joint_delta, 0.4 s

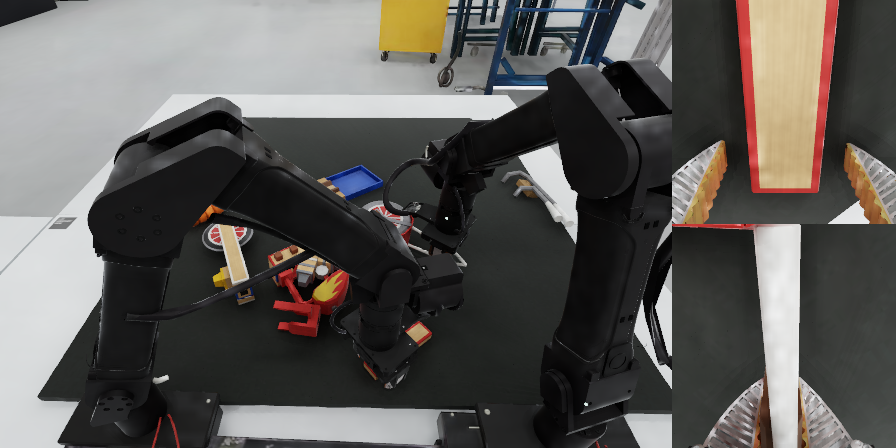R joints 19 108 66 -43 1 -37, 326 -185 37, 7 0 -100, 81 -59 6, 13. L joints -75 114 70 -45 -1 -24, 97 -46 19, 0 -1 -100, -77 -64 0, 60. Camera -195 -3 566, 75 4 -66, 4 -100 -1

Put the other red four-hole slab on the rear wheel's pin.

R500500500500500500487 L500500494508500500499
